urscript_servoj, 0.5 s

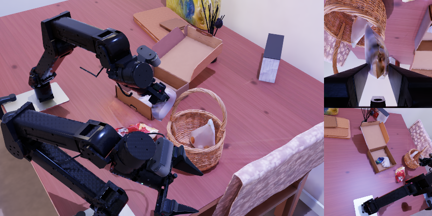R joints -57 25 35 -38 -20 1, 165 -453 200, 74 -50 -46, 63 76 18, 88. L joints -72 131 138 -76 -41 -72, 264 -133 210, 71 -2 -70, -8 99 -12, 32. Camera -141 -849 854, 37 67 -64, 87 -49 0
servoj([-0.9989, 0.4444, 0.6063, -0.6704, -0.3447, 0.0152]) # right
rq_move(0) # right
servoj([-1.2620, 2.2921, 2.4049, -1.3320, -0.7100, -1.2501]) # left
rq_move(161) # left

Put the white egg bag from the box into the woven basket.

servoj([-0.9968, 0.4471, 0.6049, -0.6675, -0.3411, 0.0184]) # right
servoj([-1.2922, 2.4128, 2.4858, -1.0950, -0.7991, -0.9471]) # left
rq_move(179) # left
